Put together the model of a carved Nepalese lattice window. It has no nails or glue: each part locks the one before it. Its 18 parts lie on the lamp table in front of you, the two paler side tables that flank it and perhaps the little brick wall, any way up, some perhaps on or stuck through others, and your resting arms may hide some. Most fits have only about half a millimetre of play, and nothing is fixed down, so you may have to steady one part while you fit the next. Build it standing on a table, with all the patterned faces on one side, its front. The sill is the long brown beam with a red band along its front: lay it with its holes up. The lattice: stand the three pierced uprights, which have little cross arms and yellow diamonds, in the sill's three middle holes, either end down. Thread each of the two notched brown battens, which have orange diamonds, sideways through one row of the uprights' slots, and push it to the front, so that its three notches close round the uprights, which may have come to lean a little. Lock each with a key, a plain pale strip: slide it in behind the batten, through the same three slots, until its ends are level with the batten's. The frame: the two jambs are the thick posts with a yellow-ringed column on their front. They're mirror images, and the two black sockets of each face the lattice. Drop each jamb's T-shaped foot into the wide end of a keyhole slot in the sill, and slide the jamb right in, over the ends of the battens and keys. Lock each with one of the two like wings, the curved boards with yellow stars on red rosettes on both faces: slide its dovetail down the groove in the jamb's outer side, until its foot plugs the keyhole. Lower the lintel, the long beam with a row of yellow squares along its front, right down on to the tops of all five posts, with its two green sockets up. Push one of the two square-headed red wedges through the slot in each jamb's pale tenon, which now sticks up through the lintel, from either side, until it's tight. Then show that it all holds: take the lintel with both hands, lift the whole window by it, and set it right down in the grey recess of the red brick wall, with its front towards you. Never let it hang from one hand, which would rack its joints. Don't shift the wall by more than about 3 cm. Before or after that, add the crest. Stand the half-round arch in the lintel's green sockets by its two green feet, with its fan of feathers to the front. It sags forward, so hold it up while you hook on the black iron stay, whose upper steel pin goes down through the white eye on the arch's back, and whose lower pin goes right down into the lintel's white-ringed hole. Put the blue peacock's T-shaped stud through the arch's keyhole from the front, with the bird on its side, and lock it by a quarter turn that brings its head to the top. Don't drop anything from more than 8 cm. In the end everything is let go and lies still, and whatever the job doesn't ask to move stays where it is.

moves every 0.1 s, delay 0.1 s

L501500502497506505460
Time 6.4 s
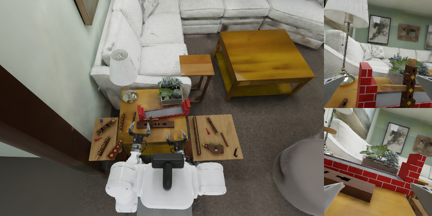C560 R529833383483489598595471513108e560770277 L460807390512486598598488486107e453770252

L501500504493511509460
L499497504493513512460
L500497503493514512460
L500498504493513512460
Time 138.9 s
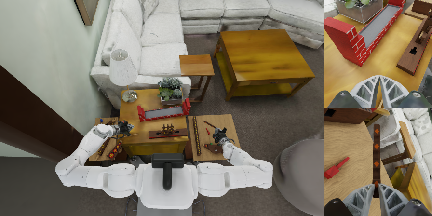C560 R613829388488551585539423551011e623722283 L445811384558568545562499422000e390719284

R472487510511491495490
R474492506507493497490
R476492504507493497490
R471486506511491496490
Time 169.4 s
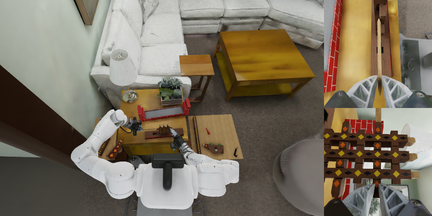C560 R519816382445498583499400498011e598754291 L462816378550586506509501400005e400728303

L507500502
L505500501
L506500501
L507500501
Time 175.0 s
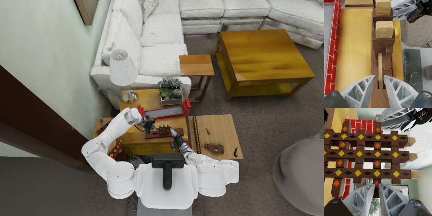C560 R519816382445498583499400498011e598754291 L486815381550586506509502400014e408734311

L482503498
L485502499500499496486
L490501499501499491486
L493501500501499486500
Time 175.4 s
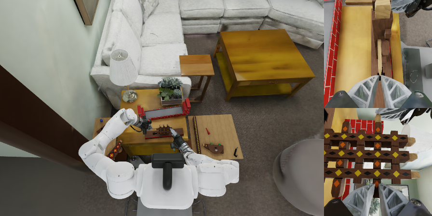C560 R519816382445498583499400498011e598754291 L481816381554584506509502400002e406733308

L495502499501499483500
L495503500501498483500
L495504499500498483500
L499503499500499487500
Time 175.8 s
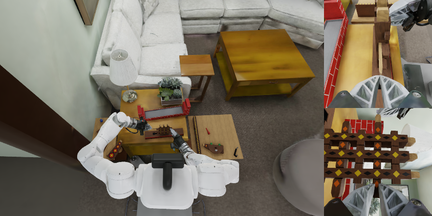C560 R519816382445498583499400498011e598754291 L480815381573568508509502400000e405736304

L503503500500499492500
L509500501500499496500
L510500502
L512499502
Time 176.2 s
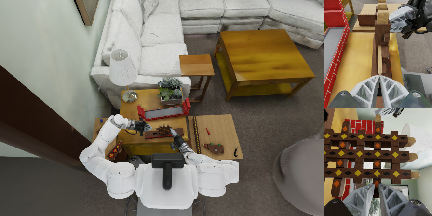C560 R519816382445498583499400498011e598754291 L481816381579561508510501401000e406739304

L513499502
L512499501
L510499501
L508499501
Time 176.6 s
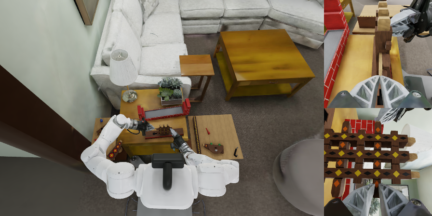C560 R519816382445498583499400498011e598754291 L486816381579560509510500401000e407740305

L508499501
L508499501
L508499501
L506499501
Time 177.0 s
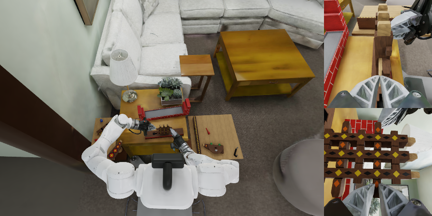C560 R519816382445498583499400498011e598754291 L489816382579560509510500401000e408740305

L503499501
hold
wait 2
R500500500500500500514 L489496499
R500500500500500500508 L477491497
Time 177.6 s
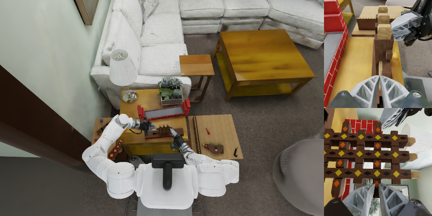C560 R519816382445498583499400498012e598754291 L489815381579560508510501401000e408740305

R500500500500500500505 L467487501498497502536
L465486504497495504536
L470486506498495504526
R505500494 L470488508497493504507
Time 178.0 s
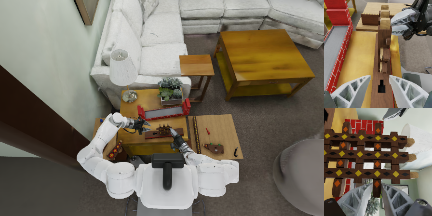C560 R519816382445499583499400498019e598754291 L477811382577564510514498401032e403735303

R509500488 L467489509495491505500
R511501485 L465489511495491506500
R515501483498500501500 L465490510496491507500
R519500481495501503500 L464492508495490507500
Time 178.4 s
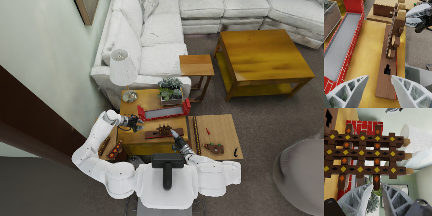C560 R522816378445498583500400498019e600753289 L464808385570570514527492404035e400731301

R520501482494502503500 L468493507496491506500
R518500491491502504500 L468495505496491506500
R517499499488503505500 L465497503495490507500
R515496504490503505500 L469498503495491507500
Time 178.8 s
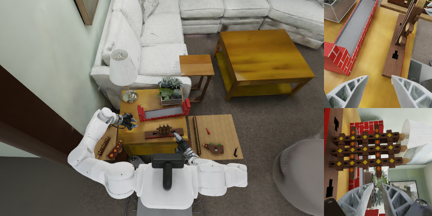C560 R528816372447505585506401510019e606748285 L450807387560578517541489409035e397726299

R515496504490503505500 L470500502495491507500
R517496504488504506500 L466502499495490507500
R515495504490503505500 L469503498496491506500
R514496503490503505500 L469505497495491507500e498500495
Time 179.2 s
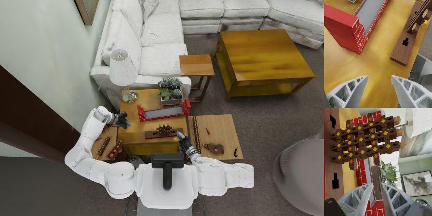C560 R533816374450515585515404525019e612742284 L437807387550585519554487417035e395724298

R516496504488504506500 L466507495494490508500e498500495
R514495505491503505500 L473506495495491505500
R514495505491503505500 L471508493495491506500
R515496505489503506500 L467511491495490507500
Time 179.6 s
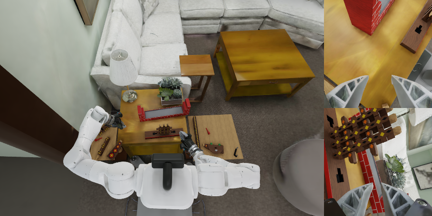C560 R539816374452525584524411540019e616736283 L425810386539591518565487425035e395723297

R514494505491503505500 L471511490495491506500
R515495505491503504500 L472513487495491506500
R514495505489503506500 L470516486494490507500
R515494506490503505500 L472515486494491507500
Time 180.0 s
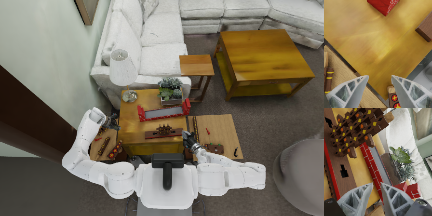C560 R544815375453534581533421552019e620730282 L413815382527595516576489436035e394722295

R515494506491503504500 L473516486495492506500
R514495505490503505500 L473518484495491506500
R514494506490503506500 L471519481494490507500
R514494506490503505500 L474520480494491506500
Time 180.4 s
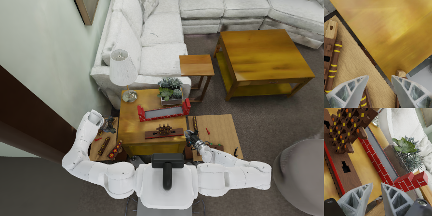C560 R549815376453543577542434563019e623724282 L402821377516598511584492447035e394723294

R515494506490503505500 L475521480494491506500
R514493506490503505500 L476522479494491506500
R515494507490503505500 L478522479495492506500
R514494507490503505500 L478523479495492506500
